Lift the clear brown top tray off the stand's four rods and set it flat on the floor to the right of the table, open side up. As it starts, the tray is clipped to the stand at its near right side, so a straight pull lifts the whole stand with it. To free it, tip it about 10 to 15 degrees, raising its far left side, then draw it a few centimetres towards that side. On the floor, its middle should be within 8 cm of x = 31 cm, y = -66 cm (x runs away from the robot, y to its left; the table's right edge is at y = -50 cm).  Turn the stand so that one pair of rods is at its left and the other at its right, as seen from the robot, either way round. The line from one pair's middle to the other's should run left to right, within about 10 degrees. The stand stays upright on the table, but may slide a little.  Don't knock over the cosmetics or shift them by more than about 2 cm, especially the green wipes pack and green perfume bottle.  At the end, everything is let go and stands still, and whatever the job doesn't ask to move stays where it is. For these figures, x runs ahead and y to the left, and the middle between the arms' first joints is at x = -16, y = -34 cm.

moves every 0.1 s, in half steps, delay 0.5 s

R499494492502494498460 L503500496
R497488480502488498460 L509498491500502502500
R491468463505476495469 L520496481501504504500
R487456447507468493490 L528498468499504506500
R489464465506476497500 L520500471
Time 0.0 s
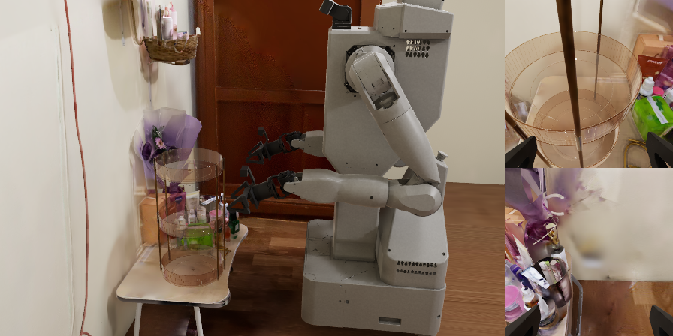C520 R495675761408538509511503599089e652662737 L482675642409539511511498599089e640661628

R490464467508478497500 L506498471499504506500
R491466451507470493500 L495494462499506510500
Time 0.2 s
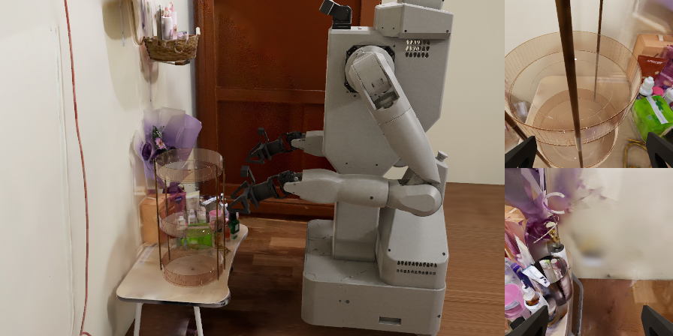C520 R495675761408539508510503599065e652662737 L482675642409539512512498599089e640661628

R492470455505474495500 L494494467499506508500e496496456
R485458466508474499500 L482498468497504504500e483502462
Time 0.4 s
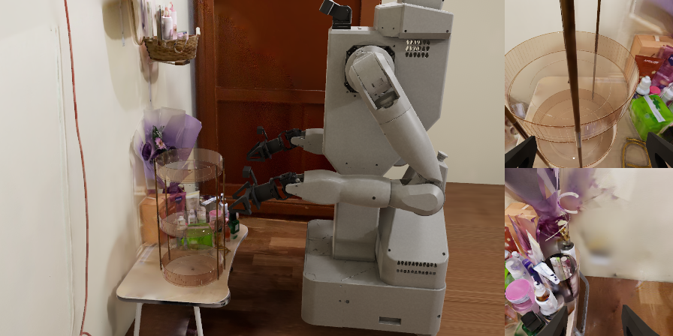C520 R495672756409541500501502600044e651662741 L484676640408538513513497599089e642659627

R488460455509470493500 L471496480499504506500
R491468459507474495500 L474496485
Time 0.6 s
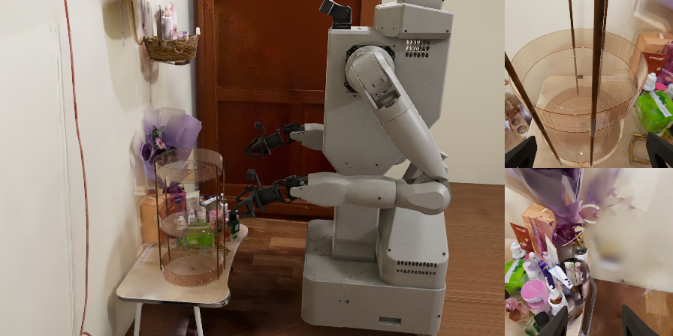C520 R493668753409542494493500600044e649663747 L486676637408537514514498599089e645658624

R487460463508474499500 L476492489
R488460453509468495500 L483492492500502502500
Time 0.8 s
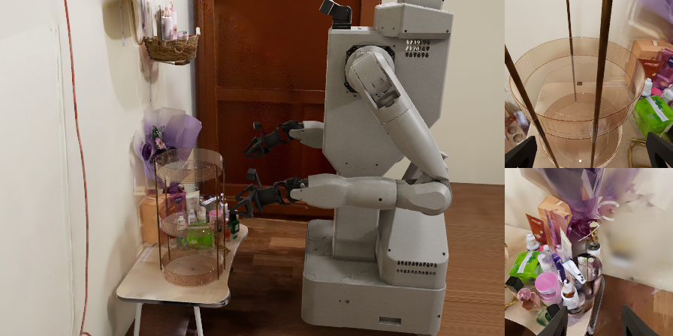C520 R493665747412545485483499599044e647663752 L485675634407533516517498599089e645658621

R494476456507474493500 L487492494
R484464468510476499500 L491494493
